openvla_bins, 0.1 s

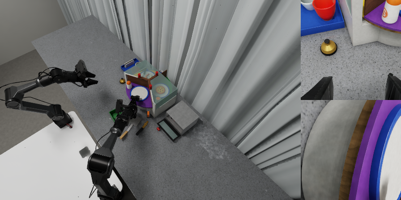R -90 25 1140, 25 -34 90, 19 -90 -39, 93. L -345 -130 1099, 73 3 69, 42 77 -48, 49. Camera 1065, 0 -54 -84

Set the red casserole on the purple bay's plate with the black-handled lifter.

127 129 127 128 128 128 239 128 128 128 128 128 128 128
